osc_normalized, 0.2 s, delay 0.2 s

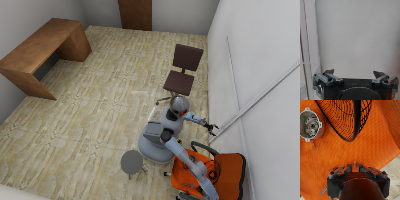R 457 -435 21, -20 11 -97, 76 -61 -23, 15. L 544 199 169, 96 -16 -23, -16 -99 1, 103. Camera 20 -667 1760, -21 52 -83, 93 37 0

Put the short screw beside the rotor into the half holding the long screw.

[0.000, -0.001, -0.007, 0.000, 0.000, 0.000, 1.00, 0.000, 0.000, 0.000, 0.000, 0.000, 0.000, -1.00]
